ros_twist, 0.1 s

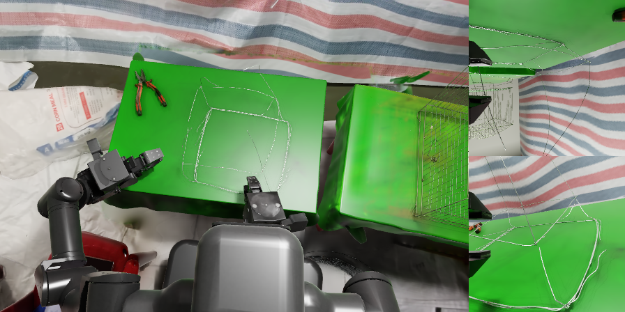R 346 -23 100, 88 21 -42, -45 14 -88, 33. L 428 255 112, 51 -86 -9, -4 -12 99, 33. Camera 59 12 1246, 31 1 -95, 2 -100 -1

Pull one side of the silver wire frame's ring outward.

right_twist: {linear: {x: 0.016, y: 0.000, z: -0.018}, angular: {x: 0.19, y: 0.06, z: -0.17}}
right_gripper: {position: 0.032}
left_twist: {linear: {x: 0.006, y: 0.002, z: -0.013}, angular: {x: -0.15, y: 0.06, z: -0.03}}
left_gripper: {position: 0.033}
